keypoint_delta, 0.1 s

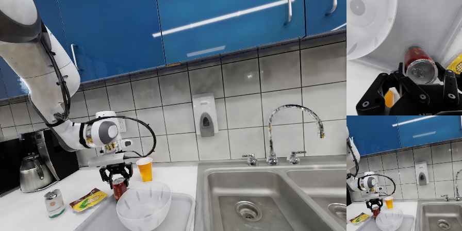R -297 349 590, 0 100 0, -100 0 -5, 67. Camera 430, -2 11 99, 99 14 0

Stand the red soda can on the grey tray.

R499499500522501501479500499
